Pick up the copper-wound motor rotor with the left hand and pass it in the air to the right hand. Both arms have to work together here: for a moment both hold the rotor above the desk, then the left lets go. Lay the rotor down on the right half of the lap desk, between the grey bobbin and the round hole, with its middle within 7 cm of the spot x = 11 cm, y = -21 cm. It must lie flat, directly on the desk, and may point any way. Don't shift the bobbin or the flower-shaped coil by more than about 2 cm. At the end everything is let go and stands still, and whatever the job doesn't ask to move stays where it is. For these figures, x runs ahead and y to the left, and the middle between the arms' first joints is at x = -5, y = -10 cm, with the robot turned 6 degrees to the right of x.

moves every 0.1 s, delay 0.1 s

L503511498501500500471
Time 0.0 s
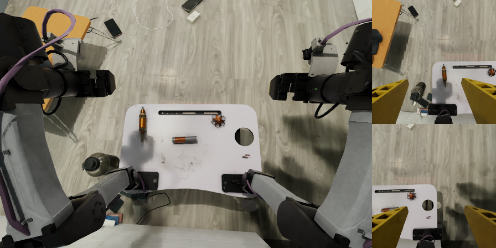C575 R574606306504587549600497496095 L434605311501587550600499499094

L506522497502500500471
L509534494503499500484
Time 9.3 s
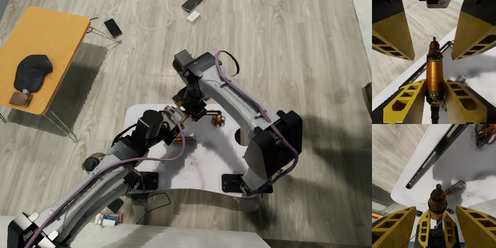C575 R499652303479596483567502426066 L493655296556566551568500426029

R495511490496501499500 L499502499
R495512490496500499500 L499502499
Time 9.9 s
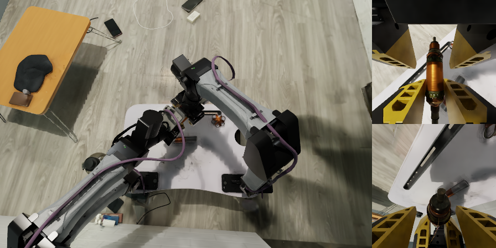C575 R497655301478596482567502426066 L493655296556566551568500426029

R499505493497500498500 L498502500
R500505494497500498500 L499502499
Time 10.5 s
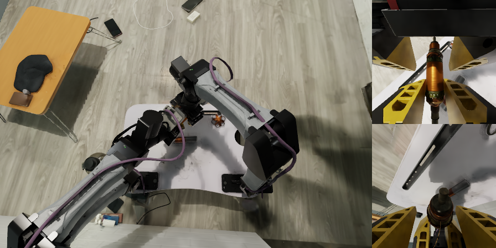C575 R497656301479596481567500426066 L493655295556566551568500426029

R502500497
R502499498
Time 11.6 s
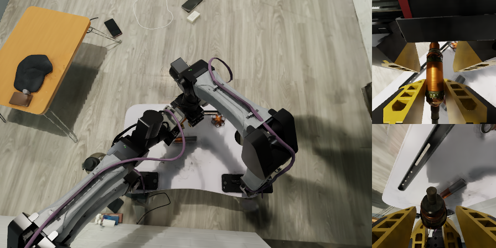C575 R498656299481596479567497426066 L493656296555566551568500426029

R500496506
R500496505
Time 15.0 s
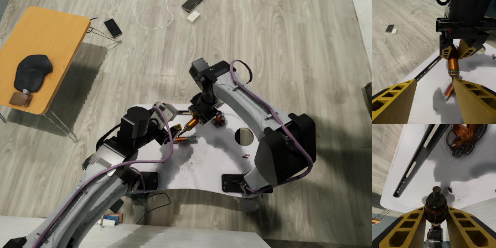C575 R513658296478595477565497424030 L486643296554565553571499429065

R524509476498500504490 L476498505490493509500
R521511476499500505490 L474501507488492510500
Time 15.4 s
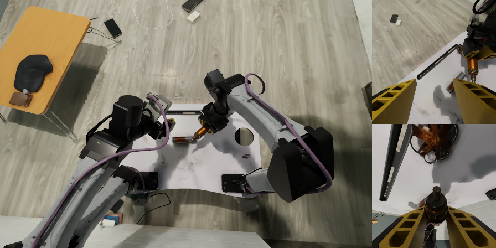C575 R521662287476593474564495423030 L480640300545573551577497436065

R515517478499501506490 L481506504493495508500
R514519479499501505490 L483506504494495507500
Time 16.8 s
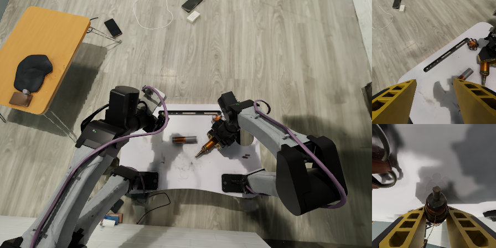C575 R528677279470592475563500423030 L475641301536580548580499441065

R502506494497500500490
R502506494497500500490
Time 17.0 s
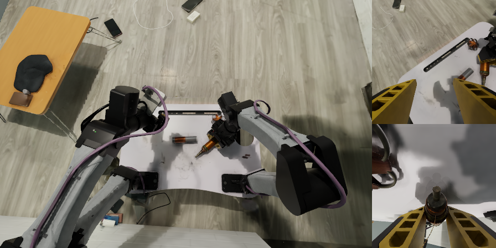C575 R528677279470592475563500423030 L475641301536580548580499441065

R502506494497500500490
R502506494497500499490
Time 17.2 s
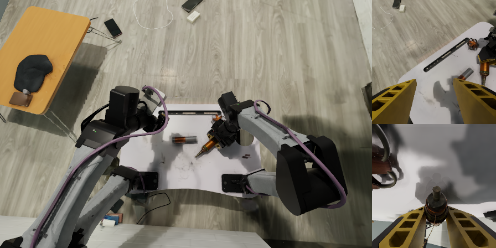C575 R528677279469592475563501423030 L475641301536580548580499441065

R502506494497500499490
R502505495
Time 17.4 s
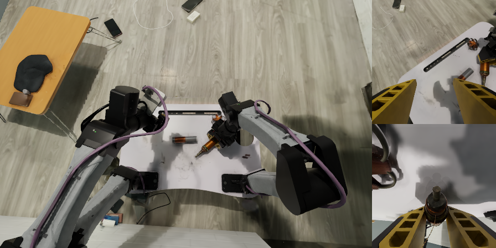C575 R528677279468592475563501422030 L475641301536580548580499441065

R503506495
R503506495
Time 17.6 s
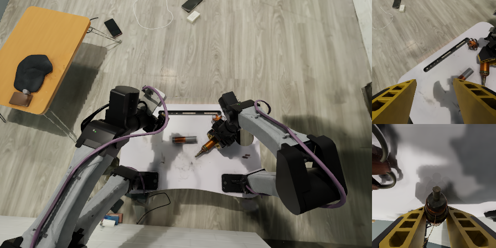C575 R528677279468591475563501422030 L475641301536580548580499441065

R503506495
R503503495
R503500495
R503500495498500498529
R503500495498500498529
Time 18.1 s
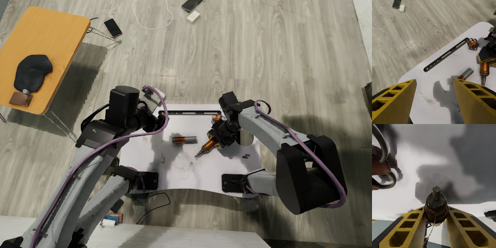C575 R528677279468591475563501422032 L475641301536580548580499441065

R503500495498500498526
R503501495498500498500
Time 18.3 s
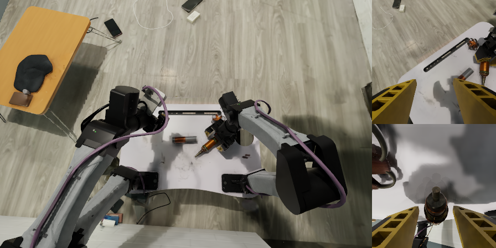C575 R527676279467591475563501422058 L475641301536580548580499441065

R504501495498500497500
R504501496498500498500
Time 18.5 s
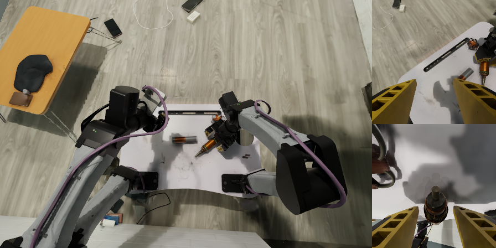C575 R528676278467591475563501422058 L475641301536580548580499441065

R503501496
R504489498
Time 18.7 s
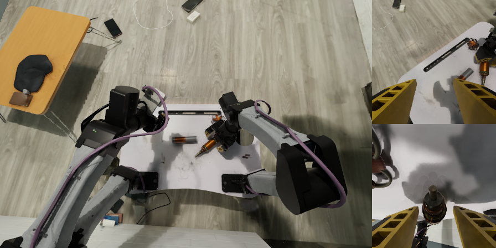C575 R528676278468591474563500422058 L475641301536580548580499441065

R504477499
R507457500
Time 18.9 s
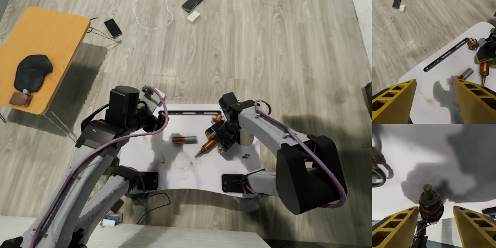C575 R528676276468590472563497422058 L475641301536580548580499441065

R510440504503499499500
R515438502503499499500
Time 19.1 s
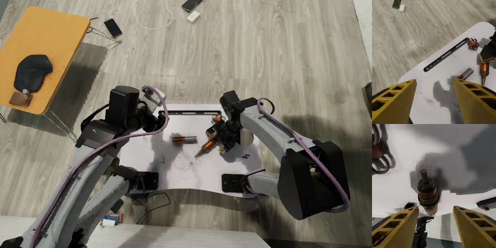C575 R529670277468591472562498422058 L475641301536580548580499441065

R518444495
R515466490498498498500
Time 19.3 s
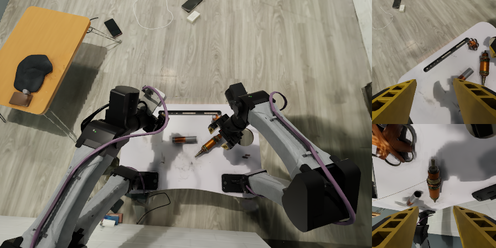C575 R530659279467591476562501421058 L475641301536580548580499441065

R510481491497498498500
R506492495498498498500
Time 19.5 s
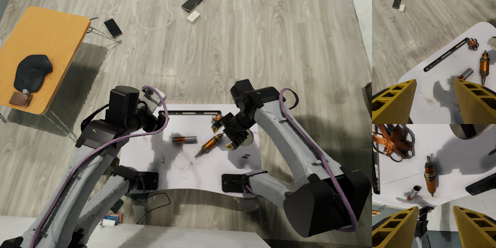C575 R532654277468591473562498422058 L475641301536580548580499441065

R503494500
R502495504
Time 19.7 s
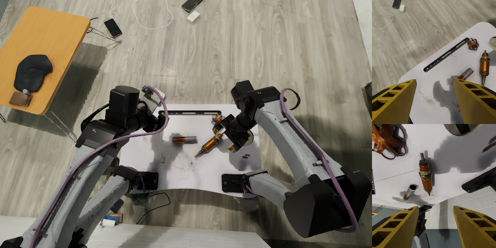C575 R533654275469590471563496422058 L475641301536580548580499441065

R502495506503499500500
R501496505503499500500
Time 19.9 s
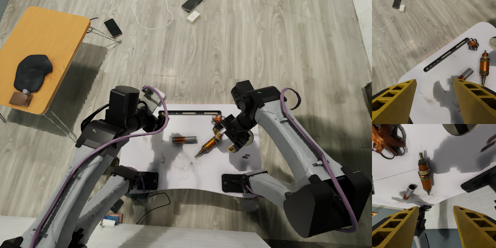C575 R533653276469591471563497422058 L475641301536580548580499441065

R501498503
hold
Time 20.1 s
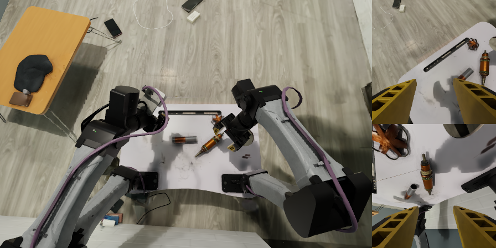C575 R533653276469591472563498422058 L475641301536580548580499441065

hold
hold
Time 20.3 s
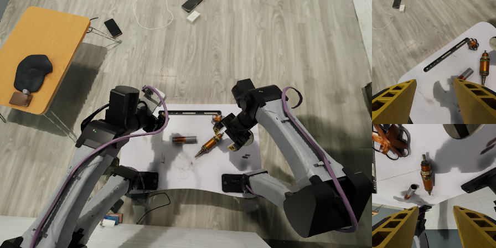C575 R533653276469591472563498423058 L475641301536580548580499441065

hold
hold
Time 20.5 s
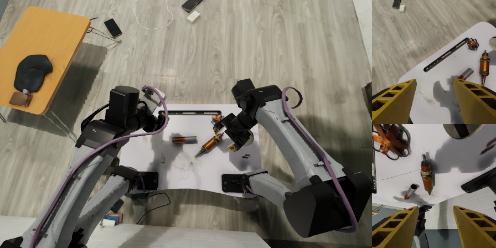C575 R533653276469591472563498423058 L475641301536580548580499441065

hold
hold
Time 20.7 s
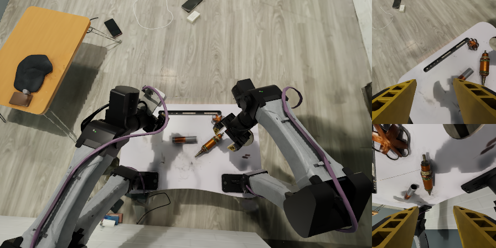C575 R533653276469591472563498423058 L475641301536580548580499441065

hold
hold
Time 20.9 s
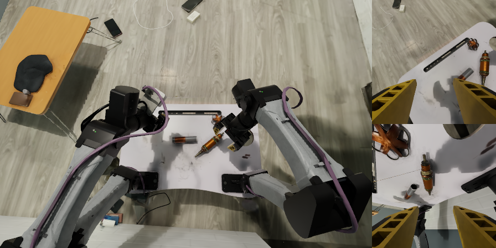C575 R533653276469591473563498423058 L475641301536580548580499441065

hold
hold
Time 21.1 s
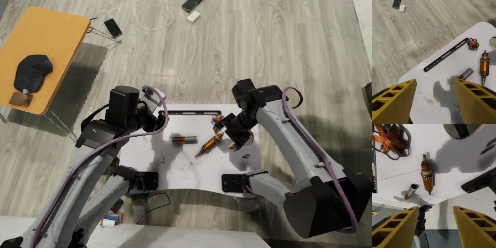C575 R533653276469591473563498423058 L475641301536580548580499441065

hold
hold
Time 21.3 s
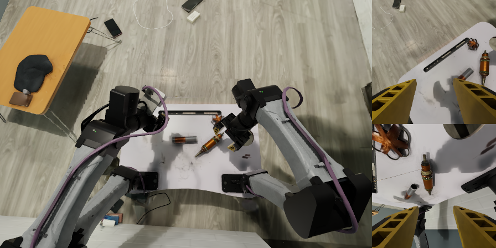C575 R533653276469591473563498423058 L475641301536580548580499441065

done
